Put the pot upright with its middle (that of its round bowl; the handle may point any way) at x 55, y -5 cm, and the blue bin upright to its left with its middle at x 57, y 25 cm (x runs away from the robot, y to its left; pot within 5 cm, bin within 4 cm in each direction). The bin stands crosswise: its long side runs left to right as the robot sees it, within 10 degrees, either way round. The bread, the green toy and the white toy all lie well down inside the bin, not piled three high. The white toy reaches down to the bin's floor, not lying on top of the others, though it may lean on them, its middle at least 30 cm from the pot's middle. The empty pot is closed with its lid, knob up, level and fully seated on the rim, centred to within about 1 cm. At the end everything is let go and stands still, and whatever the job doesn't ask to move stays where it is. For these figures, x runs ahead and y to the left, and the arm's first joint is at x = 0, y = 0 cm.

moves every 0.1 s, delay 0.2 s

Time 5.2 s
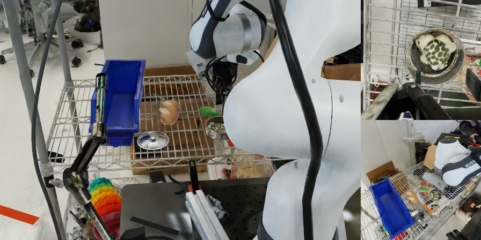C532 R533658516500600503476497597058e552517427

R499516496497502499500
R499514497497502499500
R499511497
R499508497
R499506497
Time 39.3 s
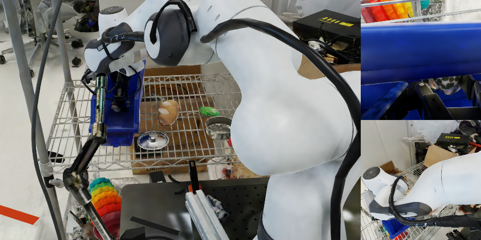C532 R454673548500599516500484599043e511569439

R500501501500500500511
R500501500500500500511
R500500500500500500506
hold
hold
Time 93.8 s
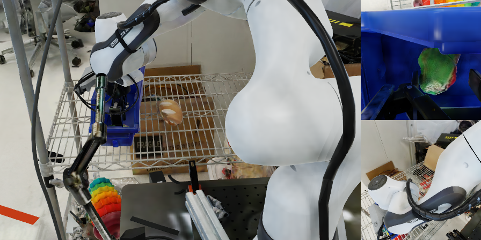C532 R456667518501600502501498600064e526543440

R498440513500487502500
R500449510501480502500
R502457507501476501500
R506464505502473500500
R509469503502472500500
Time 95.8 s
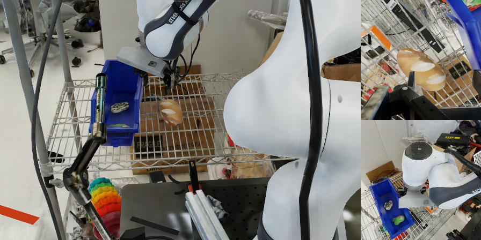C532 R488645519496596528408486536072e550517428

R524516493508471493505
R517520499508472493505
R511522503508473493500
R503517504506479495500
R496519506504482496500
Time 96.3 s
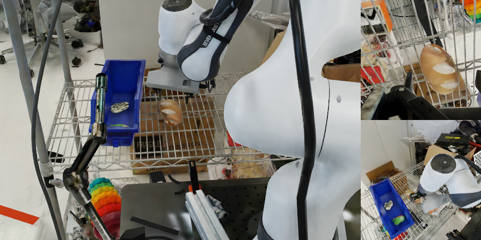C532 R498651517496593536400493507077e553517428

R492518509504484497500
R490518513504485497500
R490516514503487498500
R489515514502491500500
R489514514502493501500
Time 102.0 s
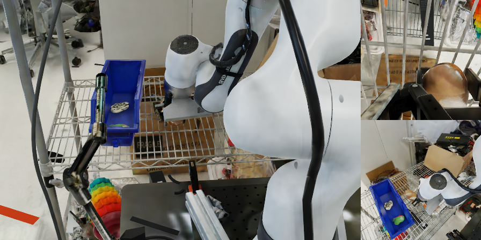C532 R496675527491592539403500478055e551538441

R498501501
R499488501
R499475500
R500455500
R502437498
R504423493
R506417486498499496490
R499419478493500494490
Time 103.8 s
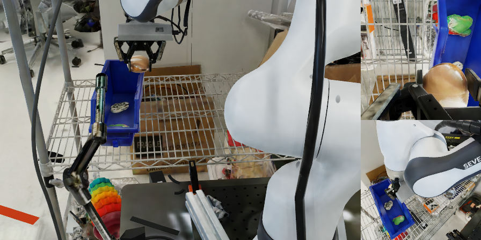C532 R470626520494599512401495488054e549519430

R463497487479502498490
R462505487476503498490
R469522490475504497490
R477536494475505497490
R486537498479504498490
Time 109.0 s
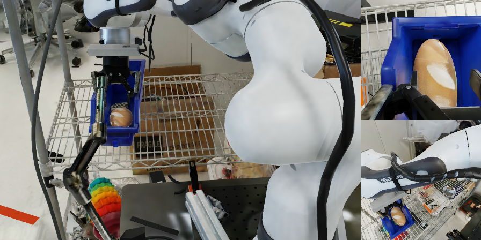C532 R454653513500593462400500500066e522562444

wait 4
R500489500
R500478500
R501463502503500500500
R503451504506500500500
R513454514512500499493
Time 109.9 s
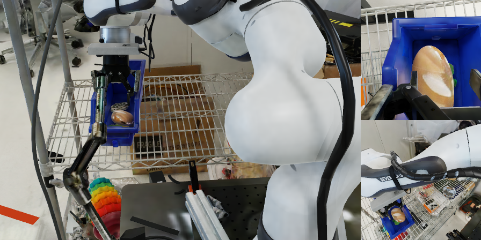C532 R454651513499593463400500501066e523560443

R524463521517500499493
R526478518516501498495
R532490520516501497494
R532497521516501497494
R530499522516501497494
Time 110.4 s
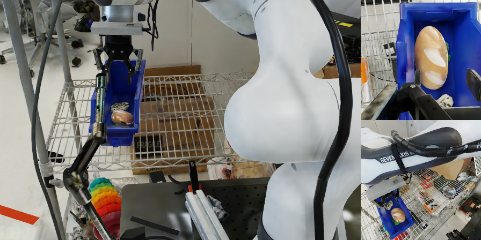C532 R459638524497598479400497500055e529549443

R522499513512501497500
R520498510511501497495
R517497510511501497495
R517497511511501497500
R516496509510501497500
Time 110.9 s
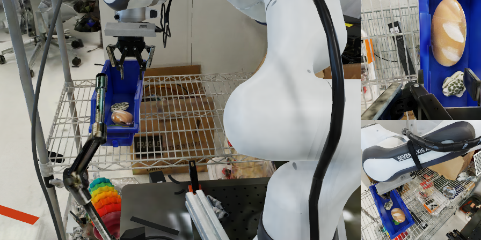C532 R466638531497599490400497500047e535544443

R514496507509501497500
R511499503508501497500
R508502500506501497500
R506505498505501497500
R505506498505501498500
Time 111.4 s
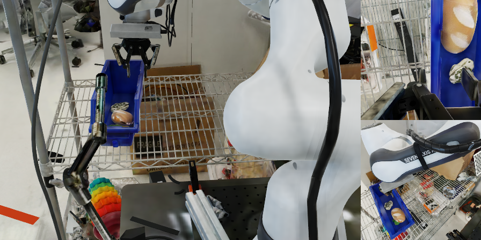C532 R468639535498600496400498500047e537543442

R504505499505501498500
R504503498504501498500
R503500498504501498500
R502499499504501499500
R502498499504501499500
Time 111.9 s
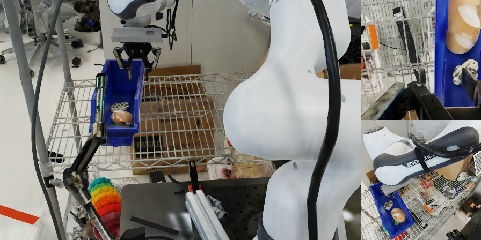C532 R469641534499600496400499500047e538543442

R502498499504501499500
R502498498504501499500
R502498498504501499500
R503498498504501498500
R503498498504501498500
R503498498504501498500
R503498498504501499500
R503498498504501499500
R503498498503501499500
R503498498503501498500
R503497498503501498500
R503497498503501498500
R503497498503501498500
R503497498503501498500
R502497498503501498500
R502497497503501499500
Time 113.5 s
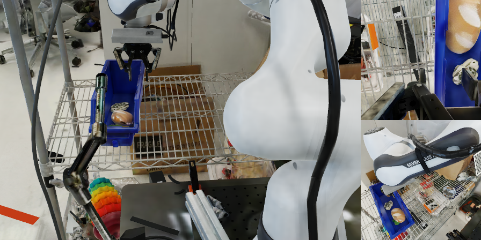C532 R469641535499600497400499500047e538542442

R501497497
R502498498
R503498499
R502498499
R502498499
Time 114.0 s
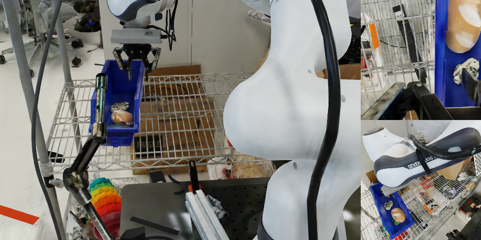C532 R469641534500600498400500501047e538542442

R501498499
R501498499
R501507499
R500516500
R500523500
R499527501
R496528501
R495527502
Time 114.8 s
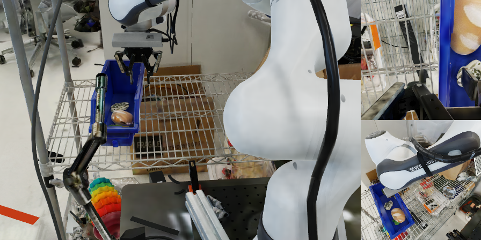C532 R471646534500600498400500501047e538543443

R494520502
R494512503
R494506503502500501460
R494503504502500500460
R495503503502500500460
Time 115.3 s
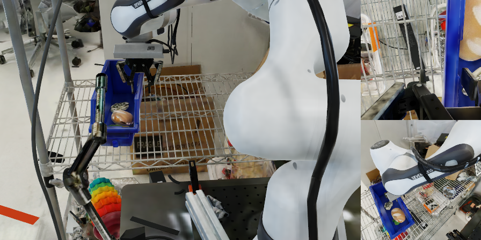C532 R471651533500600498400500500041e538545443

R495503503502500500464
R495503503501500501473
R497503503501500500482
R497503503501500500484
R497503503501500500484
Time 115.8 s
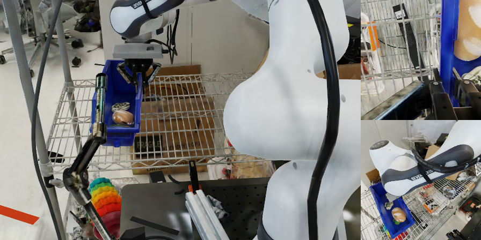C532 R470651533500600499400500500016e538545443

R497503503501500500484
R497503503
R497503503
R497503503
R497503503
R498491503
R498480502501499501490
R501477500500491501490
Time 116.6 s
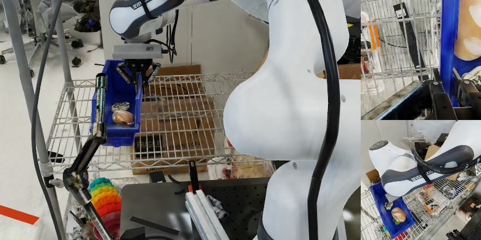C532 R470651534501600499400501500016e538545443

R503474498500484501490
R506475495500477501490
R509476492499473501490
R512479489499471501490
R514481485498470500490
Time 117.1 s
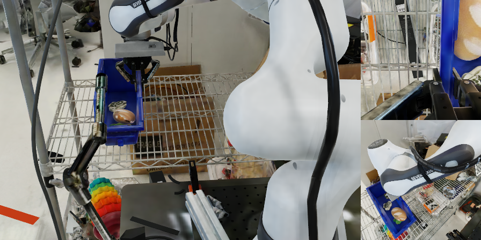C532 R470649535500600501401500483016e539545443

R515482484499470500490
R514482483499470500490
R514481483499470500490
R513481483499469500490
R513481484500469500490
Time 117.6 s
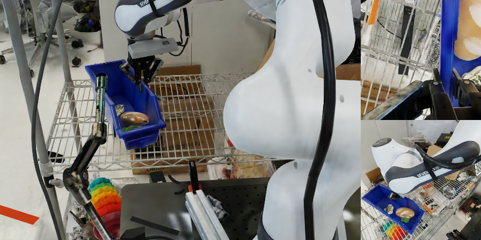C532 R473649533500600500413500451016e543544443

R513481484500469500490
R513480484500470500490
R513480484500470500490
R513480485500469500490
R513480485500469500490
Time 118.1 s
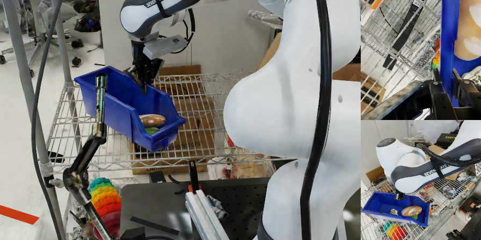C532 R476649530500600499438499422016e548543443

R513480485500469500490
R514480485500469500490
R514480485501469500490
R514481485501470500490
R514482485501470500490
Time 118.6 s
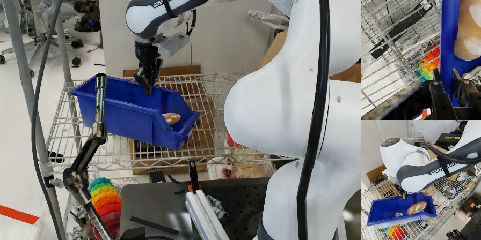C532 R478649528500600499465499406016e552542443

R513483485501471500490
R511487487501475500490
R509491488501479500490
R507490491501485500490
R504491493501490501490
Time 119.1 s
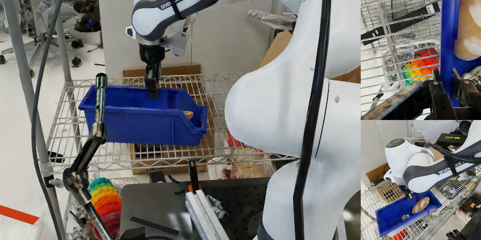C532 R482651525501600499495499400016e556542442

R503491494501493501490
R503494494500495501490
R503494494500495501490
R503497494500495501490
R503500494500495501490
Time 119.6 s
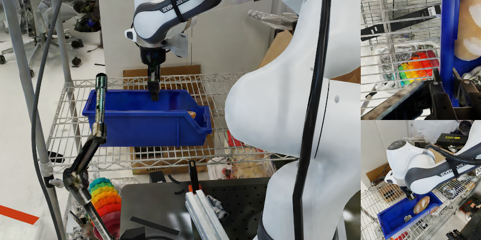C532 R482651524501600499500499400016e556542442

R503502494500495501490
R503502494500495501490
R503502494500495501490
R503502494500495501490
R503502494500495501490
R503502494500495501490
R503502494500495501490
R503502494500495501490
R503502494500495501490
R503502494500496501524
R503502494500496501524
R503502494500496501524
R503500495500496501516
R502497497500496502507
R502494497501497501500
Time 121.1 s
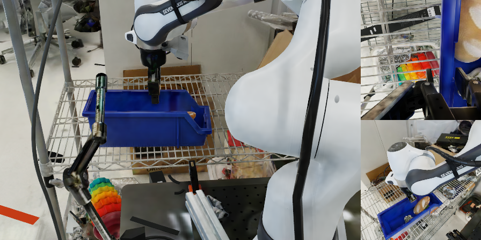C532 R482653524501600499501499400040e557542442

R502494498
R502494497
R502494497
R503494497
R503494498
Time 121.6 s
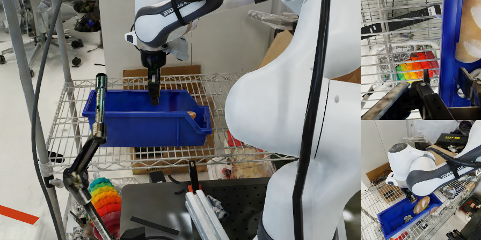C532 R482653524500600500502500400040e557541442

R503493498
R503482498
R503470498
R505451497
R508436496
R524430488498500494500
R539430481497502489500
R550444476496503486500
R554456473497504485500
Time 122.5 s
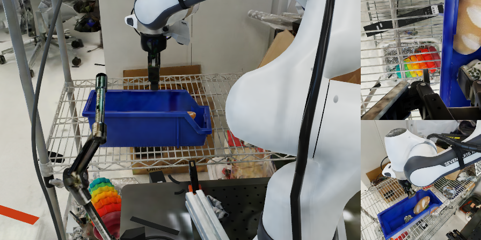C532 R486635525503600501501501400040e559534438

R553467472497505485500
R552473471497506485500
R552474471497507485500
R551474473498507485500
R548474474499507485500
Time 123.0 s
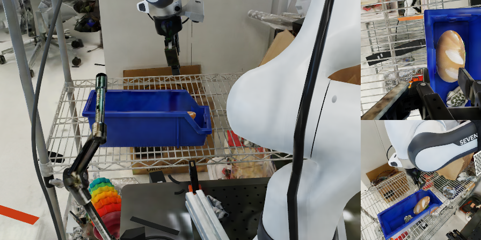C532 R502627521518598498496499400040e561525433

R544475476499506487500
R538477478499505488500
R532479480499504490500
R524483482499504492500
R520484483500503493500
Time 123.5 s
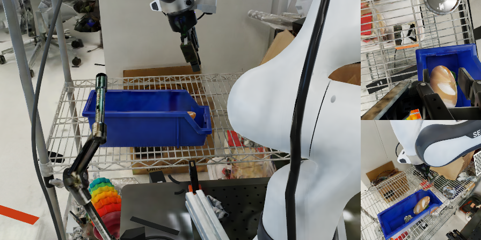C532 R516622517532595496490499401040e561519428

R518486484500503494500
R518486484500503494500
R518486485500503494500
R517485485499503494500
R517485485499502494500
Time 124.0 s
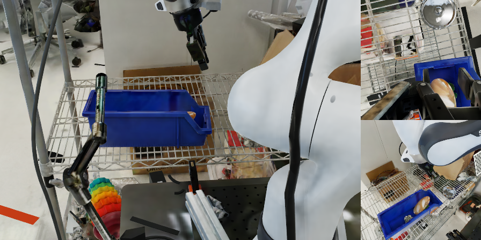C532 R520621515535593495488499401040e561517426

R515486486500502495500
R512487487500502496500
R510488488500502496500
R508489488500501497500
R507490488500501497500
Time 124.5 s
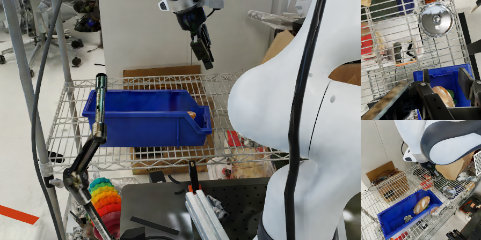C532 R523619515538592495487500401040e561516425

R507490489500501497500
R507490489500501497500
R507490490500501497500
R507490490500501497500
R507490490500501497500
R506490490500501497500
R506490490500501497500
R506490491
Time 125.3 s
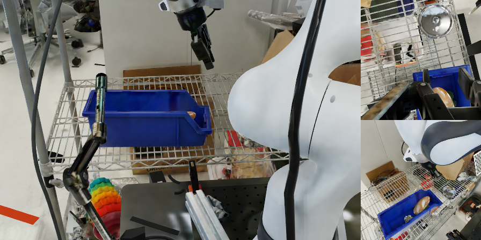C532 R523619514538592495487500401040e561515425

R505491491
R505493492
R504493492
R504494492
R504494492
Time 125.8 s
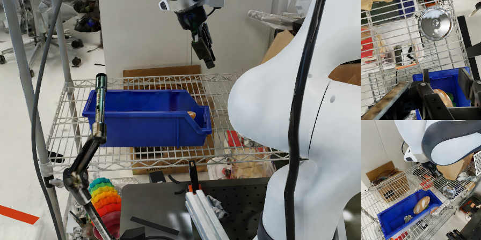C532 R524618513540592495487500401040e560514424

R504494492
R504494492
R504493493
R503494493
R501495494
R499497495
R499498495
R499498496
R499498496
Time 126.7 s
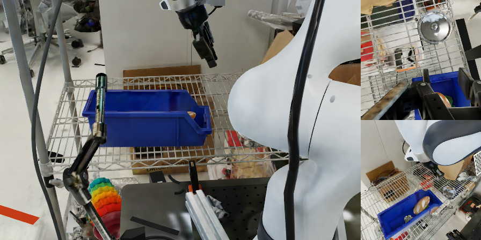C532 R525617513541591495487501401040e560513423

R499498496
R499498496
R499498496
R499498497
R499498498
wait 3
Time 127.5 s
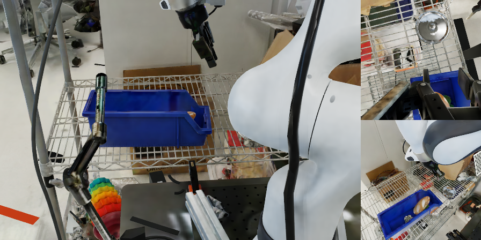C532 R524617512541591494486500401040e560513422

hold
hold
hold
hold
hold
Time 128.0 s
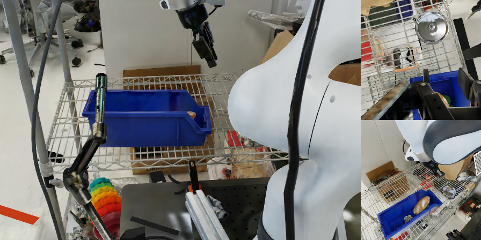C532 R524617512541591494486500401040e560513422

done
